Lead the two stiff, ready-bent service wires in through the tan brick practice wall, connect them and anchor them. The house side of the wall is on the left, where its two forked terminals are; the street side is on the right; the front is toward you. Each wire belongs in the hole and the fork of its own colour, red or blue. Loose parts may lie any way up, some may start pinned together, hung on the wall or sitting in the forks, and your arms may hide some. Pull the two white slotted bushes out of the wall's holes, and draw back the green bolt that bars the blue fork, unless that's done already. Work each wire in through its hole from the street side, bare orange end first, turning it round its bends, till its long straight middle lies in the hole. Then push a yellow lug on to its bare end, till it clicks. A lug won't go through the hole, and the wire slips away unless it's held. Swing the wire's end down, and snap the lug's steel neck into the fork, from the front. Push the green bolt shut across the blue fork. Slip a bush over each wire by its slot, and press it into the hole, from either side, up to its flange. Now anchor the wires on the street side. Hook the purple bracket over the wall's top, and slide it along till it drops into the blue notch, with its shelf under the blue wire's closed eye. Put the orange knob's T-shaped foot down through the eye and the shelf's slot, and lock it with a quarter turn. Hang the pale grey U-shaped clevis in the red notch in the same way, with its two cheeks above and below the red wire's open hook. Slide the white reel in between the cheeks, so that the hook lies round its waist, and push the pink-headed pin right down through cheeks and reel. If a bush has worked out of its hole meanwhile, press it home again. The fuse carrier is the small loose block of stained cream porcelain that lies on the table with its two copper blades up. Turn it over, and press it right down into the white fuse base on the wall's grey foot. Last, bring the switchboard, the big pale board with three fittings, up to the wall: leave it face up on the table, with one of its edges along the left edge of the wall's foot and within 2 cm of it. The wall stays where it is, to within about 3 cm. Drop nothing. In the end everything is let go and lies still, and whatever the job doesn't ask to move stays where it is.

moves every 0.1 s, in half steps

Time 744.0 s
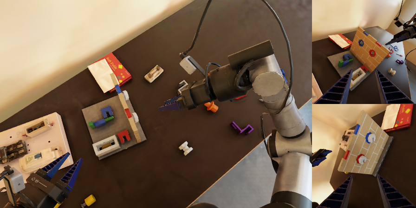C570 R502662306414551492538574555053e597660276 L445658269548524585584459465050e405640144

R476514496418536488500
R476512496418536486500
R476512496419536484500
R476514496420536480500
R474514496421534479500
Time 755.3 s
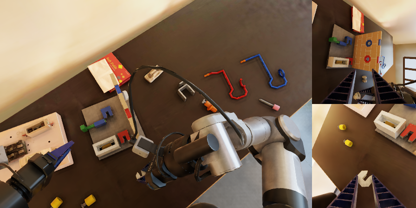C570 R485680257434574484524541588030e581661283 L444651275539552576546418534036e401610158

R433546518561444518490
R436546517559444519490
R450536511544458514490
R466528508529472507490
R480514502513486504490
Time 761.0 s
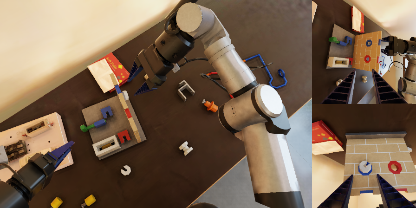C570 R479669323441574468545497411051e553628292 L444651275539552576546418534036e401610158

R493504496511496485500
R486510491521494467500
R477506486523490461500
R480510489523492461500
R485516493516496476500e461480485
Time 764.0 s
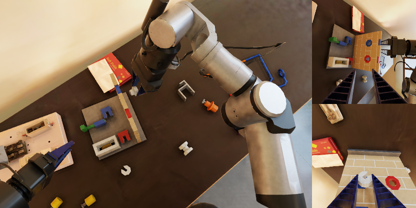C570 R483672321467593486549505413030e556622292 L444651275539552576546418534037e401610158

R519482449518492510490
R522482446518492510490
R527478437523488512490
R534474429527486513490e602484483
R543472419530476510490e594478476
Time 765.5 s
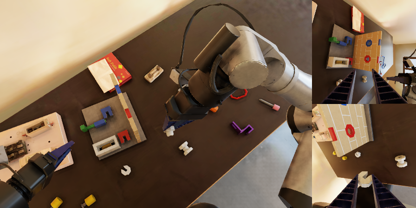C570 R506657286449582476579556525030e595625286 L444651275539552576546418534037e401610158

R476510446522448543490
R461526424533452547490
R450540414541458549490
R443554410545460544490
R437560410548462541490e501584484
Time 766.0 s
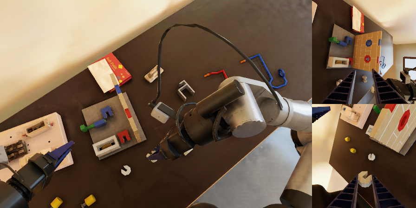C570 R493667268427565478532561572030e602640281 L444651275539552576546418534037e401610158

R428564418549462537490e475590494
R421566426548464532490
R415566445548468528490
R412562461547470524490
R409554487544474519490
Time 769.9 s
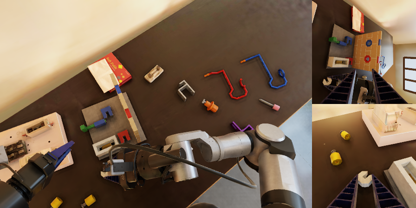C570 R456698259413546485484500599030e580671277 L444651275539552576546418534037e401610158

R504502501495502530490
R501502503497500516490
R503502505
R501502504
R501502504
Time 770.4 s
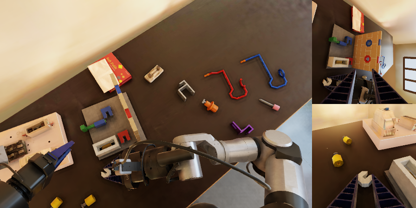C570 R456698259408537485484501599030e586673273 L444651275539552576546418534037e401610158

R501502504
R501502504
R501502504
R501502504
R501502504
R501502504
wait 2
R499502502500502500522
R499502502500502500522
R500500500500500500518
R497492497
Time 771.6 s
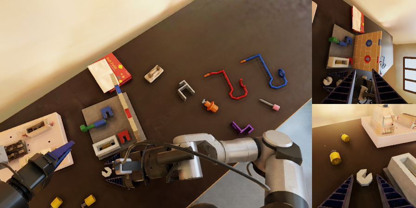C570 R457699260409539486485500599050e587672273 L444651275539552576546418534037e401610158

R497490497
R497490497
R497490497
R525480500
R553468505
R569470520498506499500
R575474527497512495500
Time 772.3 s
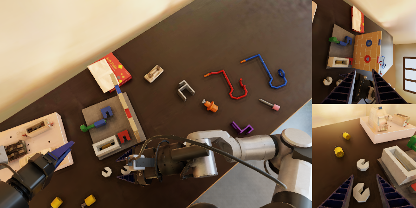C570 R469695264409540488488501599050e597665272 L444651275539552576546418534037e401610158

R577484534497516491500
R576490537497520491500
R575492541497522489500e562456470
R576492539495520488500
R577490542495520488500
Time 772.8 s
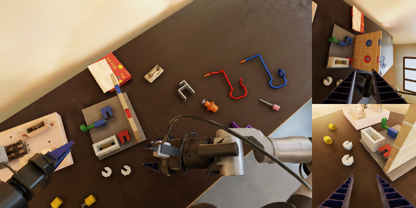C570 R490694275414551503507506600050e614650267 L444651275539552576546418534037e401610158

R576492544497520489500
R575492541497520489500
R576494539495522488500
R576494539495520488500e526406471
R576494539496520486500e512386475
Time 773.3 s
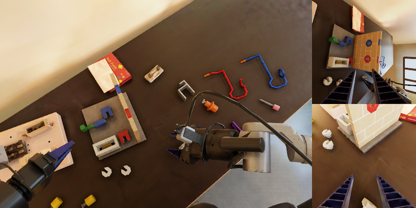C570 R511694286423562517528508596050e624628259 L444651275539552576546418534037e401610158

R574496545498522487500
R541496522500510494500
R545502517496508492500
R568496537495520490500
R579492549497524489500
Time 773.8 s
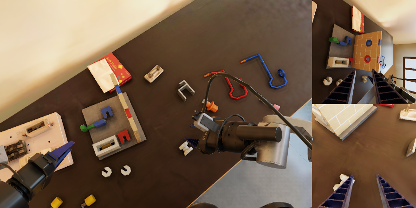C570 R528694295434570526543507590050e628619251 L444651275539552576546418534037e401610158

R577492548497522489500
R577494548498522487500
R577492548498522487500
R578492546497522489500
R579494549497522489500
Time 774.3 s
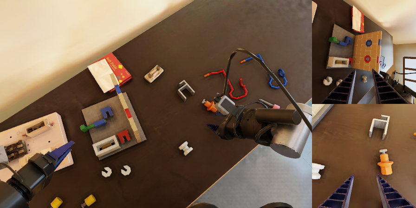C570 R549693307450579535560503580050e632624242 L444651275539552576546418534037e401610158

R579496547497522489500
R579494547498522487500
R579494547496524486500
R578494546496524486500
R578496546498522487500e498498508
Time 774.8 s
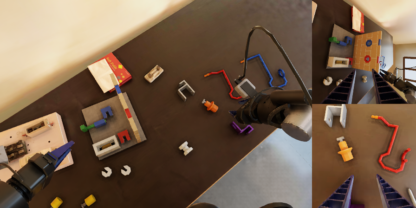C570 R570693319469586540575497566050e631623243 L444651275539552576546418534037e401610158

R579496547498522487500e496498511
R579496547497522489500
R579496547497522489500
R580496545496522486500
R580496545496522486500
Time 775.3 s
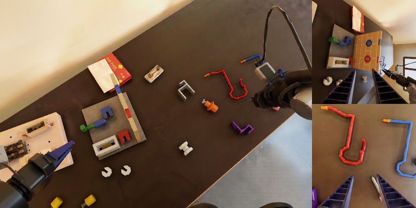C570 R592692330488590542586488550050e629619247 L444651275539552576546418534037e401610158

R580498545496522486500
R581498543495522488500
R581498543497522489500
R583498544499516491500
R583500542498512493500
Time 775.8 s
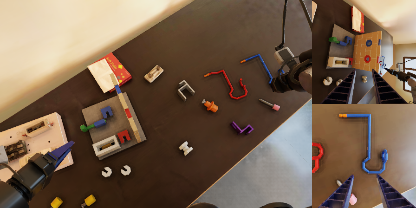C570 R612692342504592539591481536050e624612255 L444651275539552576546418534037e401610158

R575500535499508496500
R563500527
R536502514
R513502504
hold
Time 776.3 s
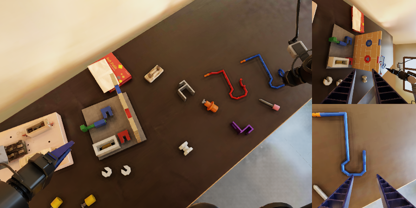C570 R623692346507592539592479534050e621608259 L444651275539552576546418534037e401610158

hold
R499516508500500500479
R501532515500500500479
R508538513500500500488
R509536511
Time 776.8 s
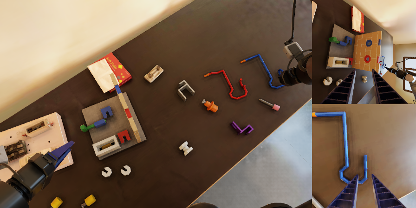C570 R622698349505592539592480534030e617606264 L444651275539552576546418534037e401610158

R509532511
R507530511
R505518504
R501504503
hold
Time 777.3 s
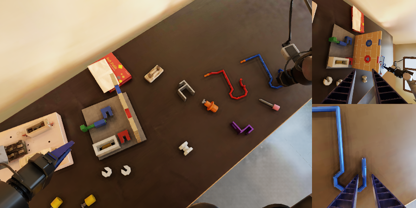C570 R623702351506592539592480534030e613606268 L444651275539552576546418534037e401610158

hold
hold
R498500499500500500471
R498500499500500500471
R498500499500500500485
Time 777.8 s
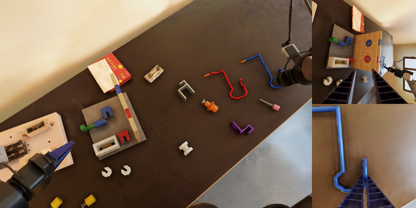C570 R623702351506592539592480534007e613605268 L444651275539552576546418534037e401610158

R498500499500500500494
R498500499500500500494
R498500499500500500494
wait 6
R500472500
R502446501
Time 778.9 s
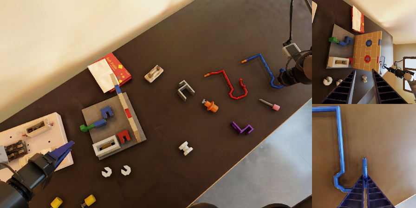C570 R624699350507592538592479534007e615606266 L444651275539552576546418534037e401610158

R484446503
R472458501505498504494
R436476490508494509494
R409486481509492511494
R377488477510488514494
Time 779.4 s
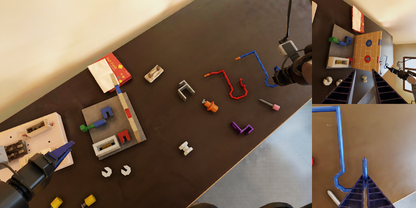C570 R610692347501590543592482535007e621609259 L444651275539552576546418534037e401610158

R368486474512488514494
R364486471512488514494
R367486469510488514494
R368488466511486512494
R371490464511488510494
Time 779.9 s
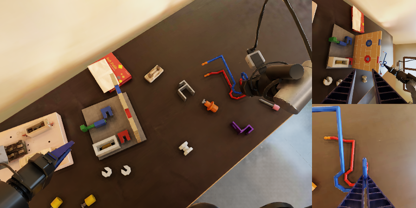C570 R577689339487585552590489541007e623611256 L444651275539552576546418534037e401610158

R369494462511488510494
R371496458510486509494
R374502453508486507494
R376502454511488506494
R380508448509488505494
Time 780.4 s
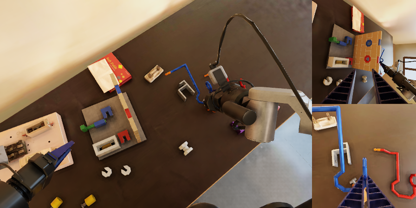C570 R544688329475577559588491548007e611600265 L444651275539552576546418534037e401610158

R379508446507488504494
R382506449507488504494e392454553
R387506453509488505494
R415506464507490504494
R438506471503492503494
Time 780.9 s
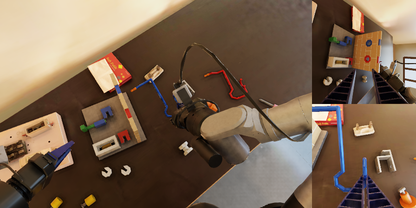C570 R517689318467571562584492554007e588591277 L444651275539552576546418534037e401610158

R470502488
R489500496
hold
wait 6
R483502488
R466504476
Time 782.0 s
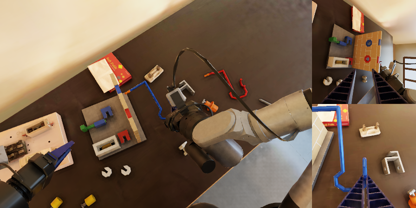C570 R512690316466571562584493554007e581591279 L444651275539552576546418534037e401610158

R457504471501496498494
R457504471501494496494
R456502473501494498494
R456500475501494498494
R465498484504488493494
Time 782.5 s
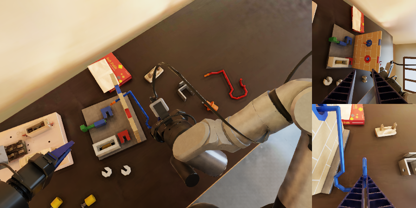C570 R501691309465572560580490559007e569589281 L444651275539552576546418534037e401610158

R470494495505480491494
R486490510506476489494
R503488524507474485494
R509486530507474485494e538494493
R508484532506474487494e540496492
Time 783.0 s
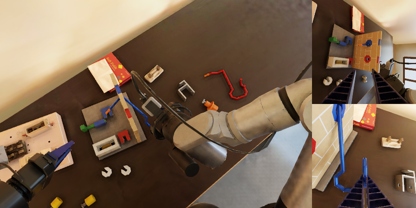C570 R500688313460573556562477575007e571587279 L444651275539552576546418534037e401610158

R507484532506474487494
R504484533508472488494
R502482532508472488494
R502482532507474485494
R500480534507474485494
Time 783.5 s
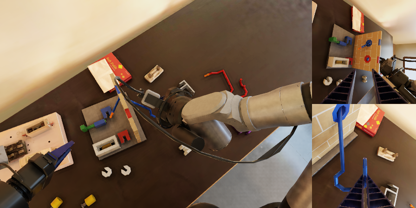C570 R501684321456575549537465586007e574583275 L444651275539552576546418534037e401610158

R497480535507472485494
R495480534506472487494
R493478534508474488494
R491478533509474486494
R489478534509474486494
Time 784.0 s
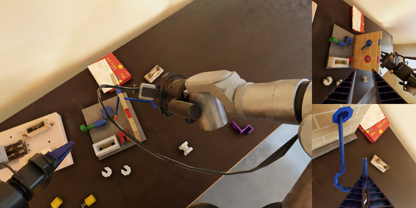C570 R498680328455579542509457590007e566577269 L444651275539552576546418534037e401610158

R484476535509472486494e524522523
R479476533509472486494e552544546
R464476526506468487494e538548546
R455476523505472491494
R449486515503474499494
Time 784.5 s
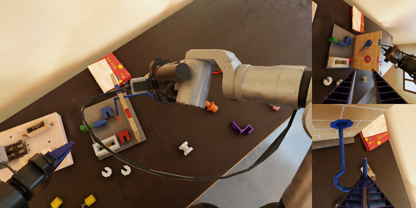C570 R491675335454582535479452585007e570584276 L444651275539552576546418534037e401610158

R445496507498476506494
R460500506496484507494
R467498504498486506494
R470496501500486506494
R475498498499488504494
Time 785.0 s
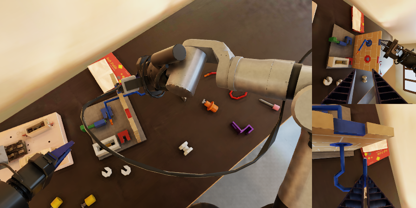C570 R481675335445580525468452582007e570592282 L444651275539552576546418534037e401610158

R481498500499490504494
R483498501499492504494e508526515
R490500499499494502494e508524513
R491498501499492504494
R491498503499488504494
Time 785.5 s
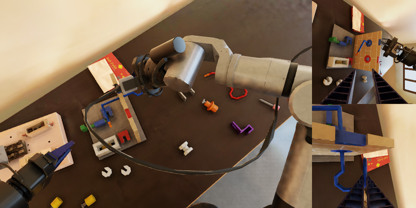C570 R477675334442579519462452579007e571598286 L444651275539552576546418534037e401610158

R491500508499488504494
R491500508499488504494
R492500506499490504494e513546517
R495500503e511534512
hold
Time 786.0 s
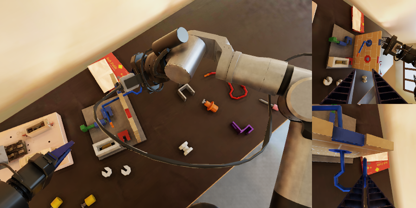C570 R475675335438577514457452576007e572606289 L444651275539552576546418534037e401610158

hold
hold
hold
hold
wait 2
L494516487490516511509
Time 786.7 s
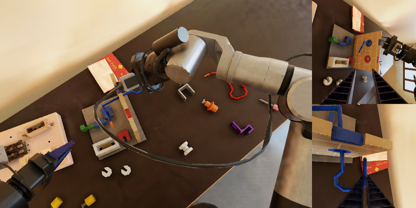C570 R476675335438577514457452576007e573606289 L444652274540554574548419533039e401609160

L487532475481534521509
L476538471476542528505
L473544468473544531500
L473544468471546531500
L473546466471546532500
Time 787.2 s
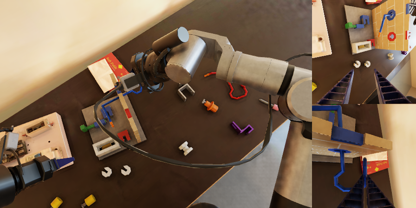C570 R476675335438577514457452576007e573606289 L439663265545580539580444522045e402600175

L474546464471546532500
L474546464471548532500
L474546464471546532500
L476546465471546532500
L476546463471548532500
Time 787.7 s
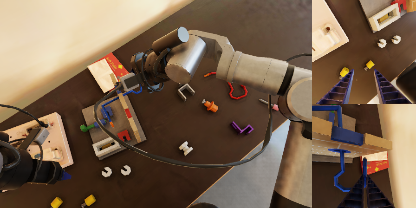C570 R476675335438577514457452576007e573606289 L433675255525597497596475492045e408594197

L474546462471548532500
L475546460469548532500
L477546461469548532500
L477546461471548532500
L476546458469550532500
